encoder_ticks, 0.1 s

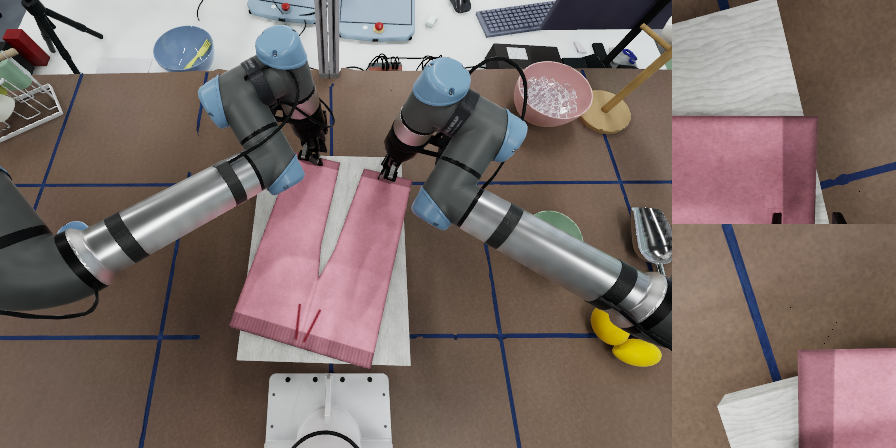R joints 44 -48 78 -74 121 167, 584 -137 100, 4 16 -99, -96 29 0, 38. L joints -44 -153 -53 -110 -126 -135, 627 22 102, -4 -16 -99, 96 -28 0, 38. Camera 193 -18 797, 34 0 -94, -1 -100 0
2548,1502,2936,1201,3424,3948,38,1553,309,1448,799,616,514,38

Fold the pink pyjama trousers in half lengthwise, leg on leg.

2546,1503,2929,1208,3422,3950,38,1556,306,1454,793,617,512,38
